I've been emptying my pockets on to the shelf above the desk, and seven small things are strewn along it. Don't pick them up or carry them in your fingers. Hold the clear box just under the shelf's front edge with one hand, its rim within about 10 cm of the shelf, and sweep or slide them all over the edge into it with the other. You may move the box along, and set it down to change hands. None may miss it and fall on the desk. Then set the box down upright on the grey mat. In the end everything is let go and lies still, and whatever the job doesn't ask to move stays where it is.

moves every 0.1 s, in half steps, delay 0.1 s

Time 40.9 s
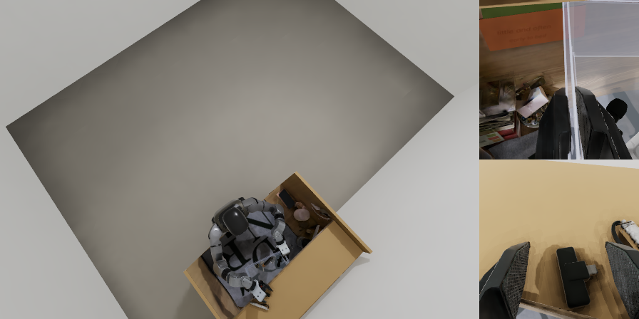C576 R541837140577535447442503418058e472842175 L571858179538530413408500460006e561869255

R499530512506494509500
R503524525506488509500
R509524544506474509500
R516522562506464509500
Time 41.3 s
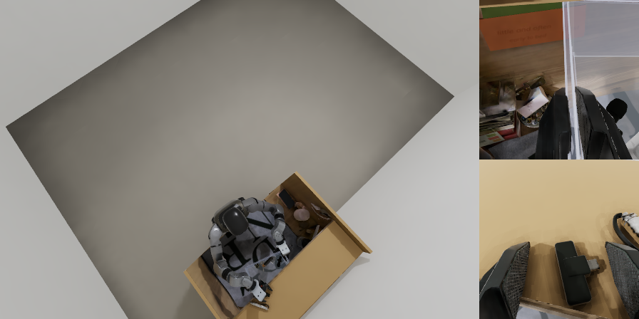C576 R541839140576537447442503418058e472843175 L571858179538530413408500460006e561869255

R517522573504454508500
R516522578503450510500
R515520576503446510500 Le496506492
R513522575503446510500 Le494508491
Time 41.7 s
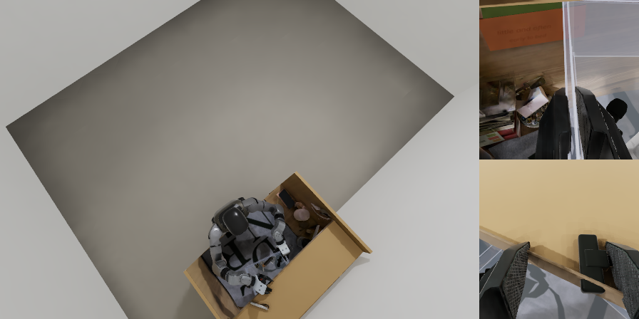C576 R544839153588538470466503406058e471843175 L571859179538530413408500460006e560869255

R512520574501448508500
R509518572501452508500 L508500503
R505518556503464510500 L503500502
R500518543504474508500
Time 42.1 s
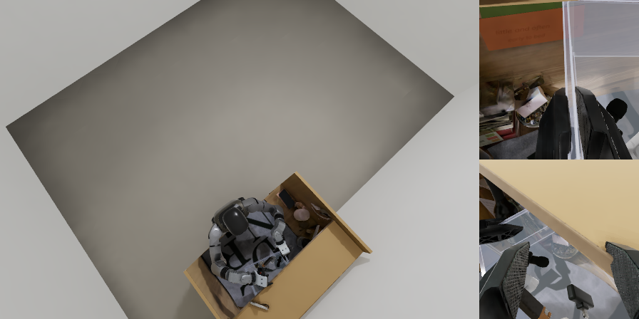C576 R546839164592538494493501400058e470841175 L571858179538530412408500460006e560870254

R496502525504486501500
R495486514504494495500
R482458491504506485500
R470438477504512478500
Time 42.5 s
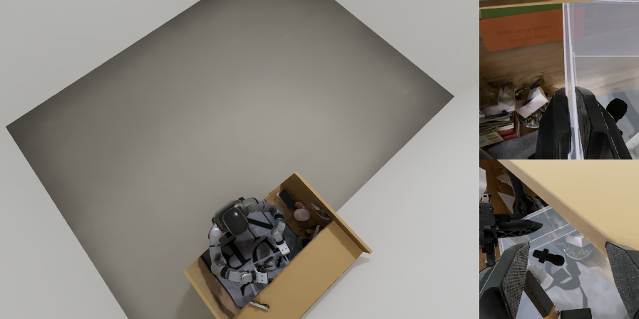C576 R546838169593537504504501400058e469841175 L571858179538530412408500460006e560870253

R449454451502522484500 L490502490
R436478429502530494500 L478502479
R430500417503534502500 L461502463
R430504414502534504500 L449502454
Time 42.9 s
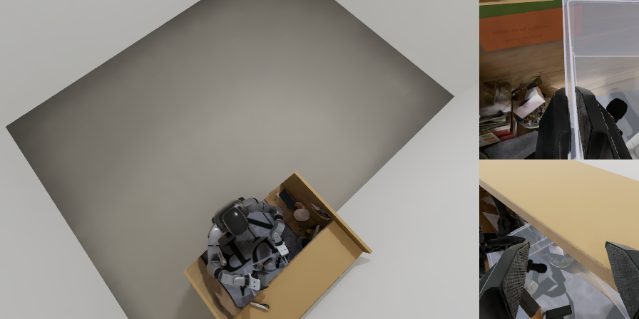C576 R539830162596529493492501400058e464840174 L569859178538530413408500460006e559870252

R429508411504536505500 L445500451
R426508406504538505500 L446502449
R429510411505536504500 L459502459e470502447
R432512414504534505500 L468502466e473502457
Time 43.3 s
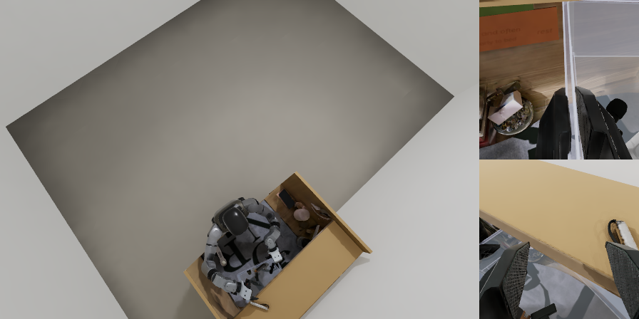C576 R526829145591529471470500405058e456839175 L558859168537530412408499461006e555871242

R449514431504526505500 L486500482
R458510446505520504500 L496498492
R476508469503512502500 L500496497
R485508484503508502500 L497496498
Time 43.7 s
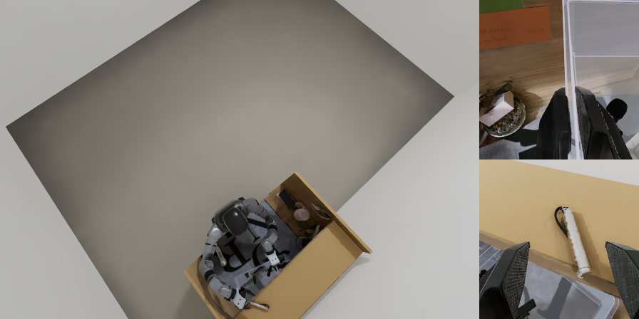C576 R517830135585531458456499410058e453838176 L556859165538531413408499460006e552872237

R495508494 L497496498
R495508496 L497498498
R495508496 L497498498
R495508496 L497496498
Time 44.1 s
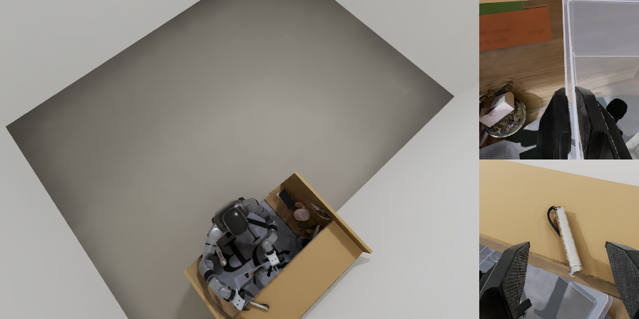C576 R517830134585531457455499411058e453838176 L556859165538530413408500460006e552872237

R495508496 L497496498
R495508496 L496496499
R495508496 L496498499
R495508496 L496498499
R495508496 L494498498
R495508496 L496498499
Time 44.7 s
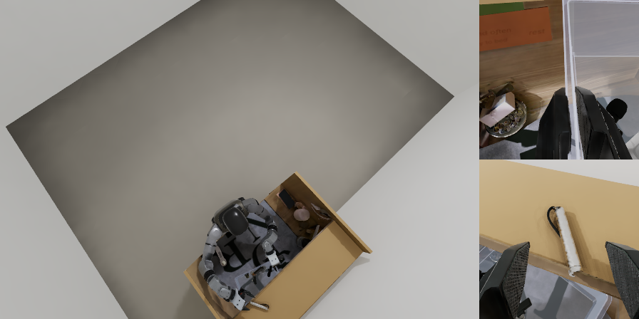C576 R517830134585531457455499411058e453838176 L556859165539530413409500460006e552871237

R495508496 L496496499
R497508498 L496498499
R495508496 L496498499
R497508498 L496496499
R497508498 L496498499
R497506498 L496498499
R497508498 L496498499
R495508496 L496498499
R497506498 L496498499
R497506498 L497498498
R497506498
R497506498
R497506498
R497506498
R498504499
R497504498
R497506498
R512508491503502500500
R525510484503504500500
R549514469504510498500
R563516460503514500500
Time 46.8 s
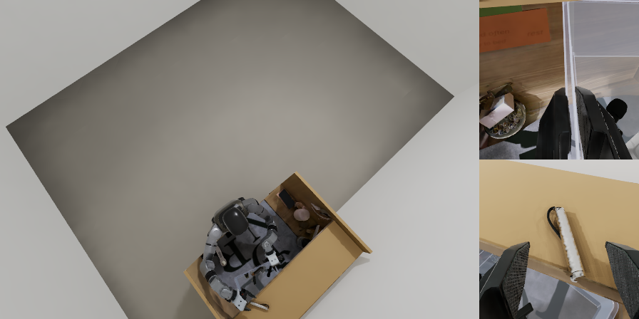C576 R520831132584531456454501411058e456838176 L555859165538530413408500460006e552871237

R560526460506514502505
R548538463507514508505
R521544476507510510500
R505544486506506512500
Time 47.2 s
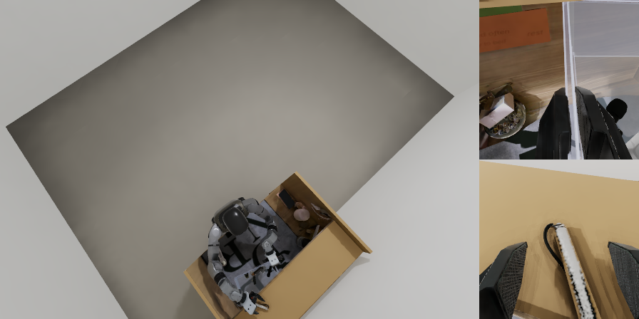C576 R530835128582533453449503414062e465838175 L555859165538530413408500460006e552871237

R495540496504502511500
R496540499506500512500
R504524515504492508500
R508518526506486509500
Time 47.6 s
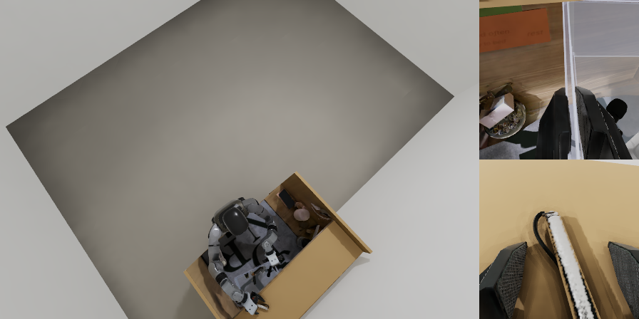C576 R530840126579537451447503415063e466839175 L555859165538530413408500460006e552871237

R517518548506474509500
R521516561504466508500
R523516572504456505500
R521516578504452505500
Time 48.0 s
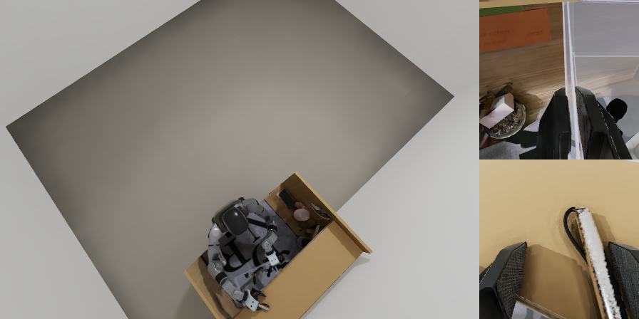C576 R533840133585539464460502408063e465838175 L555859165538530413408500460006e552871237

R517514580504452505500
R512514580504456505500
R512514577504468505500
R512510577504478505500
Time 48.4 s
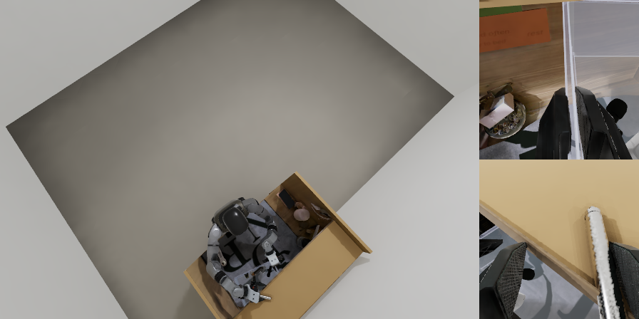C576 R536839146591539486485501401063e463839175 L555859165538530413408500460006e552871237

R511510581505480504500
R507510580505478504500
R502510567505478504500
R500508553506480505500
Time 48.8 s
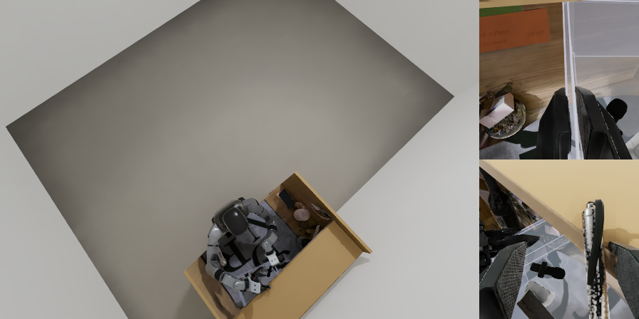C576 R538839158592539497497500400063e462840174 L555859165538530413408500460006e552871237

R496488532505488496500
R496466519504494485500
R479448492501516476507
R461444465497538470507
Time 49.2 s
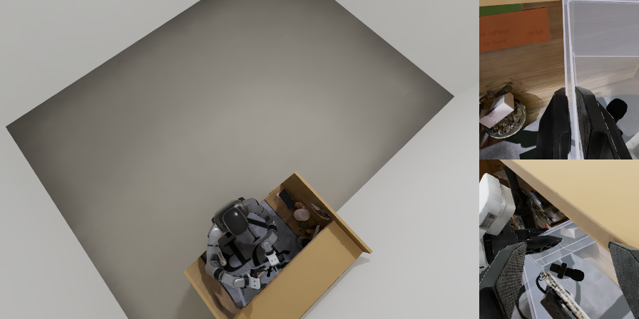C576 R537837163593537503502502400064e461841174 L555859165538530413408501460006e552871237

R449458449495552476513
R442474444495556484510
R454484455497546490509
R465490466498534493500e496520499
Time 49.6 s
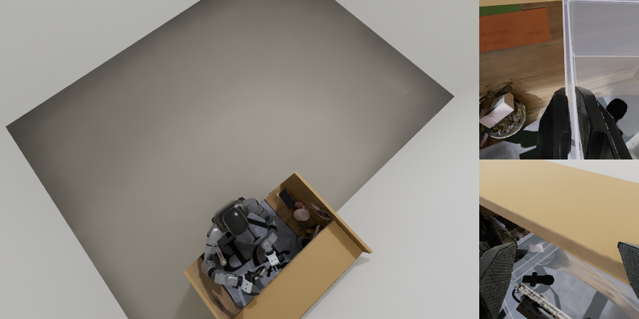C576 R528831154593525473472500404079e455844174 L555859165538530413408501460006e552871237

R485492484499518494500e507514498
R492498494500508497500
R495502496
R500506500
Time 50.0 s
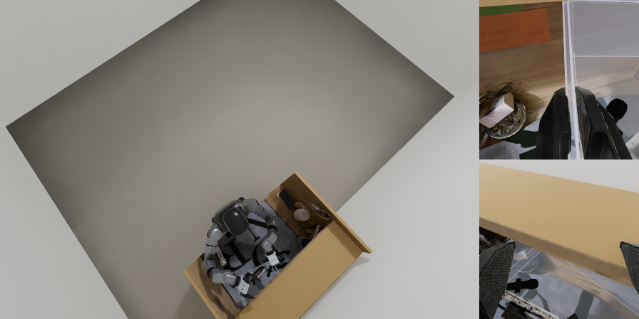C576 R525829150590521462461500408082e455846174 L555859165538530413408501460006e552871237

R500506500
R500506500
R500506500
R500506500
R500506500
R500506500
R500506500
R500506500
R500506500
R500506500
R500504500
hold
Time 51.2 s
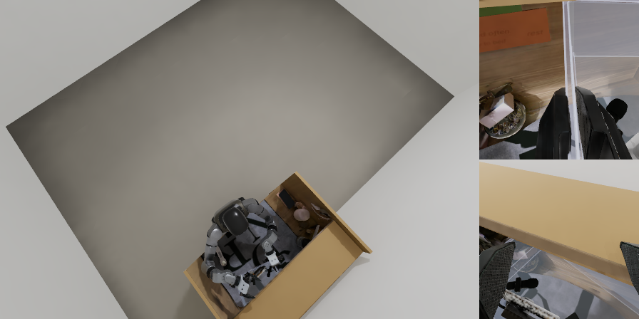C576 R525830150590521462461500408082e454847174 L555859165538530413408501460006e552872237

hold
L501514508502498501495
L505530516504496501495
L509560532509492504495
L513576542511488506495
L514588551511488506495
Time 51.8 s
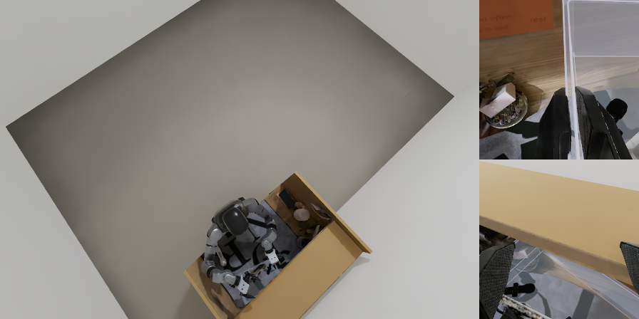C576 R525830151590521462461500408082e454847174 L556864167539532414409500459006e552874239

L514586551509488504495
L514586551509488504495
L511588548511488506495
L511588548512488504495
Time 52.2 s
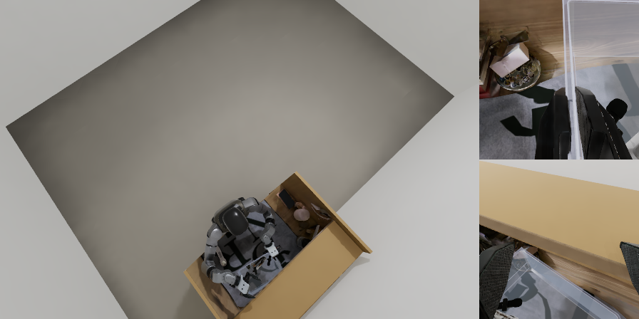C576 R525830151590521462461500408082e455847174 L559883178545542421413499450006e549885251

L511588548510490503495
L510590550510490503495
L510590550509490504495e466528562
L507580538508492503495e467522547
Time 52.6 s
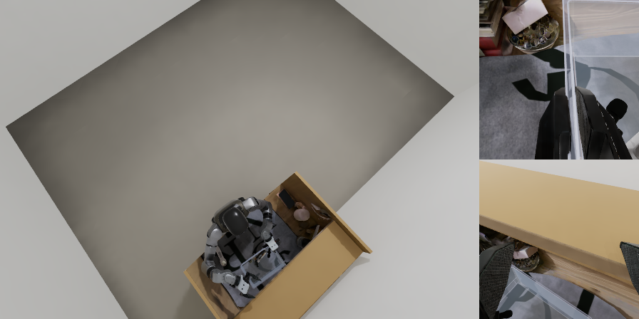C576 R525830151590521462461500408082e455847174 L562899187550549429418500443006e545890262

L505572526506494502495
L503558512
L495552506
L490544503
